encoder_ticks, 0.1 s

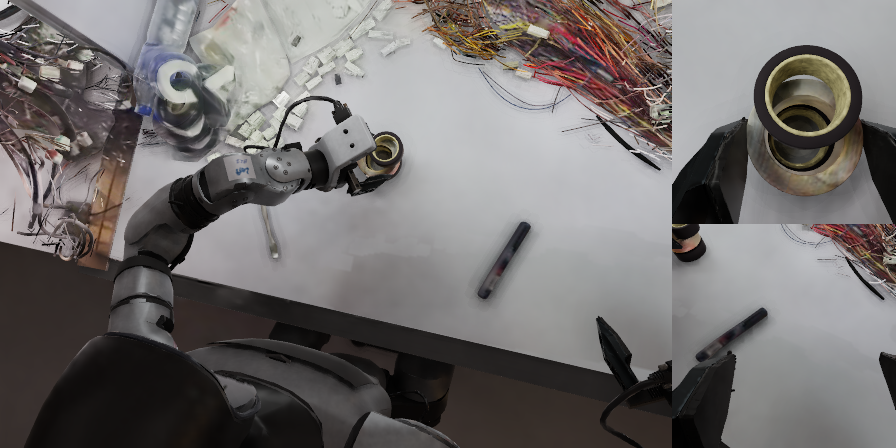R joints 25 -48 -63 -10 25 40 85, 164 -342 148, 69 43 -58, 48 -87 -8, 80. L joints -59 40 -46 -10 -66 61 10, 311 -11 43, 40 -56 -73, -82 -58 0, 61. Camera 173 -157 708, 5 27 -96, 19 -95 -26
2331,1498,1331,1930,2329,2502,3012,80,1378,2503,1520,1933,1298,2747,2156,61

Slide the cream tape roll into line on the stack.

2331,1498,1331,1930,2329,2502,3012,80,1378,2501,1516,1943,1303,2744,2147,49
